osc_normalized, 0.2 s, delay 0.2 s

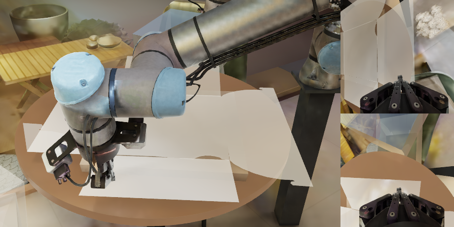R 444 -270 88, 19 -1 -98, -98 7 -19, 0. L 696 310 85, -3 -36 -93, 7 93 -36, 0. Camera 589 906 604, -3 -85 -52, -100 3 1

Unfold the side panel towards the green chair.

[0.000, -0.020, -0.055, 0.000, 0.000, 0.000, 1.00, 0.002, 0.011, -0.050, -0.004, -0.002, 0.001, 1.00]
